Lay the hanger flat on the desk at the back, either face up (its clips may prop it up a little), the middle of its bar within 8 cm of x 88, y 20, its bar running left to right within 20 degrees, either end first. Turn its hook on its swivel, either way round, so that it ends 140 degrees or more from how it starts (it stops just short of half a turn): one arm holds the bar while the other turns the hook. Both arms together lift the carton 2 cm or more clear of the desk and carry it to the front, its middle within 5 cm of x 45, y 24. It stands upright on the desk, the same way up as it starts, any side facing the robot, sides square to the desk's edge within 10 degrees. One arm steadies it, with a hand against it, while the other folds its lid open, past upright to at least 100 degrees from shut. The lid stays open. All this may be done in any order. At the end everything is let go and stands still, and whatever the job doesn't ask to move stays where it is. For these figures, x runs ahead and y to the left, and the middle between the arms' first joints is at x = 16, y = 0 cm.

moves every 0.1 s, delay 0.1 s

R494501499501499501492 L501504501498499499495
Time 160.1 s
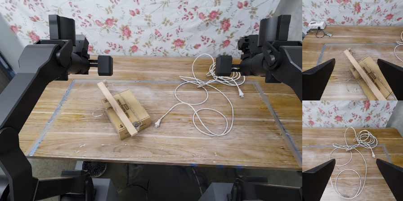C547 R573592370505563577600499494087 L447592372502564577600502495086

R488503499501498502493 L502508501495498497495
R485503499502497503500 L503508501494498496500
R485502499502497503500 L503508501495498496500
R484503498502497502500 L503508502495498497500
R487503498501498502500 L503508502495498497500
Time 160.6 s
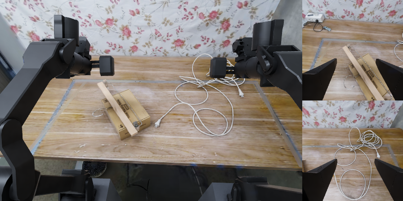C547 R567593370500561579600503498079 L448596373503570571600497499079

R487502498501497502493 L503507501495498497500
R487502498502497503493 L504508501495498497500
R485503497502497503500 L503508501495497497500
R485504497501497503500 L503509501494497497500
R485503496501497503500 L503508501494498497500
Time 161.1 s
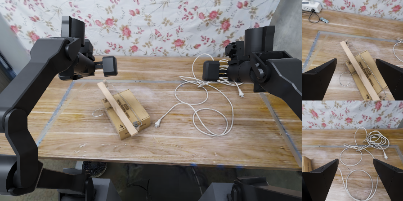C547 R560595369494559580600507503073 L450600373504576565600492504079

R487502497502498502500 L503507500495498498500
R488503497502498502493 L502507500495497498492
R487503496501497503493 L503507501495497498492
R486504495501497503500 L503508500495497497495
R486503495501497503500 L503508500495497497505
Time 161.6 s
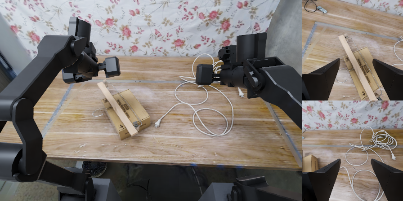C547 R553596367488557581599511507065 L452605373504582557599488509069

R485504496501497503500 L503508500494497498500
R488503497501498503500 L502507500495498498500
R488503495501498503493 L502507500495497498495
R488503494501497503493 L503507499495497498495
R487504494501497503500 L504508499494497498500
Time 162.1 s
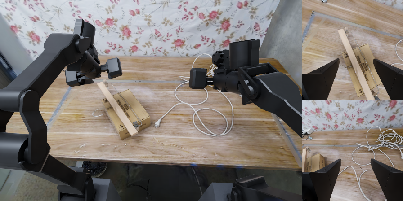C547 R546597365481554582598516512059 L453608373504587550598486516067

R486503494501497503500 L503509499494497498500
R486504494501497503500 L503508499494496498500
R488503495501497503500 L502506500496497499500
R489503495501497503493 L502506499496497499496
R489504493500497503492 L503507498495497498500
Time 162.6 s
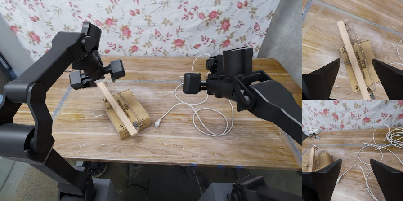C547 R539599362474551582596520518057 L455612372504591542596485522065

R488504492500497503500 L503508498494497498500
R487504492501497503500 L503508498494496499500
R487503493501497503500 L503508499494496499500
R489504494501497503500 L503506499495497499500
R490503493500497503494 L502506499495497499500
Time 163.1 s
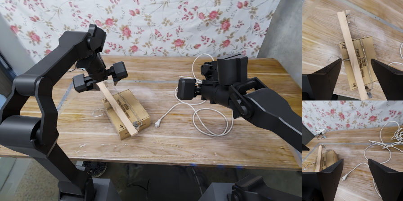C547 R533601358467549581594525523051 L456616372504594533594486530060

R489503492500497503494 L502507498495497499500
R488504491500497504500 L503507498495496499500
R488504491501497504500 L503507498494496499500
R488504491500497504500 L503507498494496499500
R490503492500497503500 L503505498495497500500
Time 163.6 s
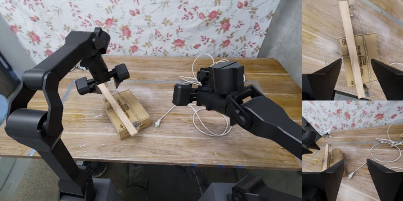C547 R527602354460546580591530528046 L457620371503597524592488537060

R490504493500497503493 L503505498495497500493
R490504491500497503493 L502506498495496500493
R489503490500496503500 L502507497495496500495
R491504491500497503500 L502506497495496500505
R491504492500497503500 L502505498495497500500
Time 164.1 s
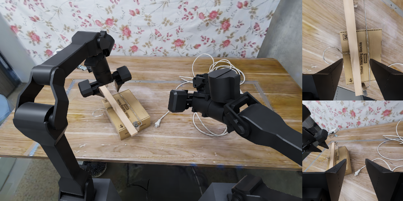C547 R522604350454544577588535533039 L459623369502599515590492543053

R492503493500497503500 L502504499496497500500
R493502494500498502500 L501503499497498500500
R495502494500498502492 L501503498497498500495
R494503493500498502492 L502504498497498500495
R495503494500498502500 L501503498497498500500
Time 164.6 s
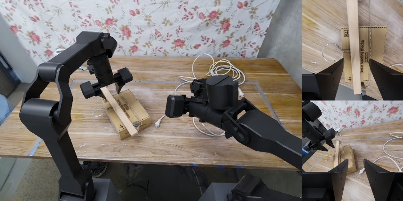C547 R518606347449541575585538536031 L460625368501600509588495548047

R496501495 L501502499498498500500
R497501496500499502500 L501502499498498500500
R496501496 L501502499
R497502497499499501500 L501502499498499500500
R497501496500498501500 L501502499
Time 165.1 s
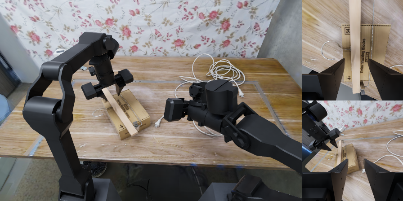C547 R516606344446540574583541538032 L460627368500600505586497551046

R497501496 L501501499498499501500
R497502496500499501500 L501501499498499501500
R497501497499498502500 L501502499498498500500
R498501497 L500501499
R497502497 L500501499499499500500
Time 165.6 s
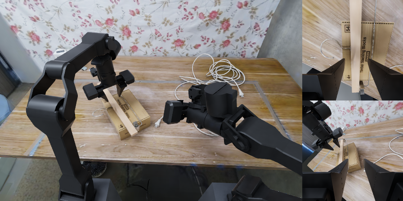C547 R515607343444539573581542540032 L461628367500600502585499552046

R496502496500499501500 L500502499498499500500
R497501497 L501501499498499500500
R498502497500499501500 L501502499498499500500
R498500498
hold
